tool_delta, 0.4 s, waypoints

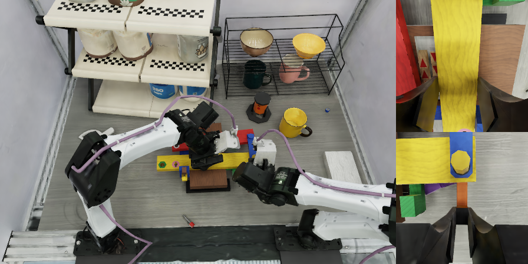R 173 873 370, 0 70 71, 100 0 -1, 14. L 15 860 429, 47 88 2, 4 0 -100, 50. Camera 953, -1 85 53, 100 1 0

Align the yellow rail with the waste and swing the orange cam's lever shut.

R500501499500500500514 L487506504499495497458
